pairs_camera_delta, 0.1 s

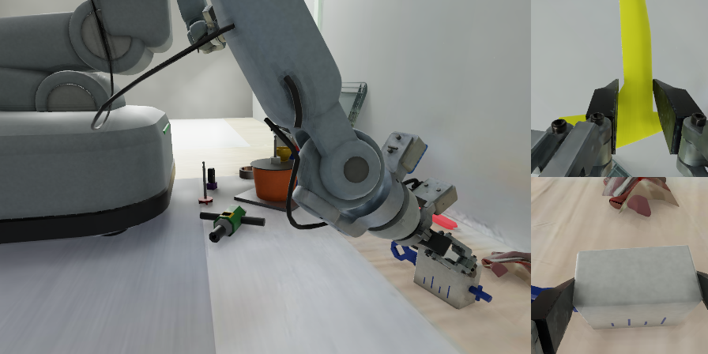R 290 134 516, 71 50 50, 44 24 -86, 83. L 36 -491 1033, 90 6 -43, -29 82 -50, 25. Camera 331, 0 -96 -27

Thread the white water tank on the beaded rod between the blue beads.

R: position x=+0 y=+0 z=+0 rotation rx=+0.0 ry=+0.1 rz=+0.0 grip=-41 | L: position x=+7 y=-9 z=-24 rotation rx=+10.5 ry=+9.2 rz=+0.4 grip=-24
